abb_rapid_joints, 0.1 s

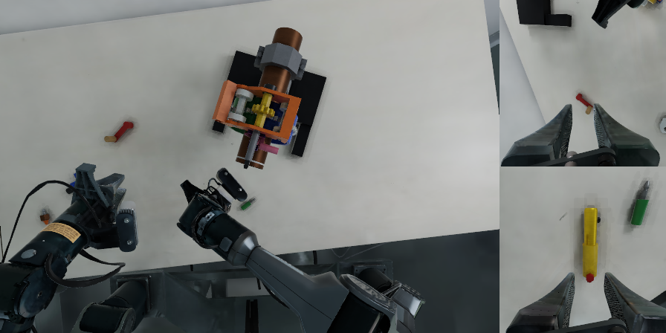R joints 59 129 -96 10 61 107, 211 93 56, -7 10 -99, -79 -61 -1, 36. L joints -12 68 -48 -2 45 93, 283 242 213, 50 -11 -86, -83 19 -52, 28. Camera 296 -17 696, 2 1 -100, -5 -100 -1
T_ROB_R: MoveAbsJ [59.5,128.6,-95.7,9.8,60.6,107.1], vmax, fine, tool0;
T_ROB_R: g_MoveTo 36.2;
T_ROB_L: MoveAbsJ [-12.1,67.7,-48.3,-1.6,45.0,93.3], vmax, fine, tool0;
T_ROB_L: g_MoveTo 27.7;

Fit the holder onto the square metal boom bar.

T_ROB_R: MoveAbsJ [59.5,128.6,-95.7,9.6,60.6,107.2], vmax, fine, tool0;
T_ROB_R: g_MoveTo 36.3;
T_ROB_L: MoveAbsJ [-11.6,68.1,-48.4,-1.8,45.1,93.5], vmax, fine, tool0;
T_ROB_L: g_MoveTo 29.6;
